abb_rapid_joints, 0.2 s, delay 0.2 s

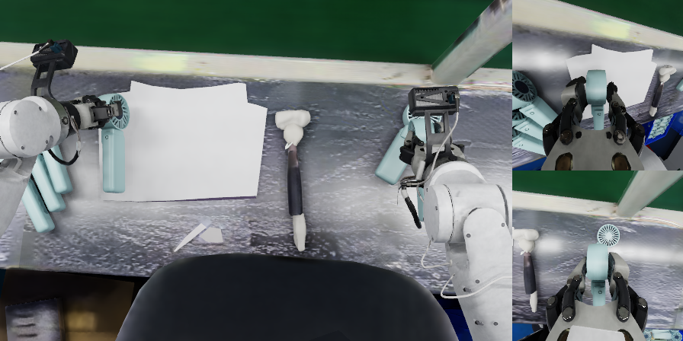R joints -89 -58 82 -123 -69 17 71, 415 -269 122, 62 1 -78, 10 -99 6, 34. L joints 75 -49 -76 -100 26 20 -65, 439 280 94, 40 -30 -87, 6 -93 35, 34. Camera 185 2 1029, 17 1 -99, 5 -100 0
T_ROB_R: MoveAbsJ [-89.1,-58.2,82.0,-123.1,-69.0,16.8,71.3], vmax, fine, tool0;
T_ROB_R: g_MoveTo 34.3;
T_ROB_L: MoveAbsJ [74.8,-48.5,-76.0,-100.3,25.7,20.5,-64.6], vmax, fine, tool0;
T_ROB_L: g_MoveTo 34.4;

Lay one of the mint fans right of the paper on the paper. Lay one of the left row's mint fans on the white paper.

T_ROB_R: MoveAbsJ [-81.5,-62.7,69.5,-120.9,-79.5,24.1,75.5], vmax, fine, tool0;
T_ROB_R: g_MoveTo 0.0;
T_ROB_L: MoveAbsJ [73.6,-51.9,-77.3,-95.6,21.0,14.0,-63.3], vmax, fine, tool0;
T_ROB_L: g_MoveTo 0.0;
